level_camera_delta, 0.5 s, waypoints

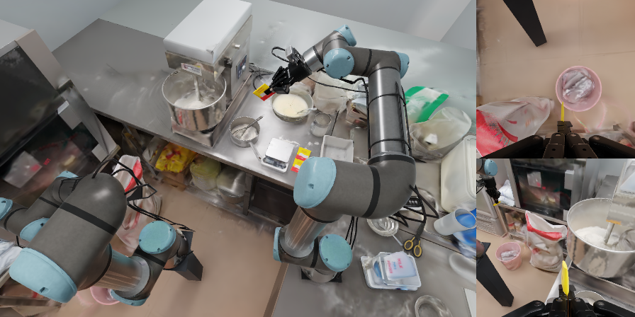R 122 661 711, -71 71 -1, -1 1 100, 3. L -682 1008 257, 5 100 2, -49 4 -87, 1. Camera 1873, 1 85 52, 100 -1 0

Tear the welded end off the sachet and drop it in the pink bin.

R500500500500500500497 L400663487507492492499
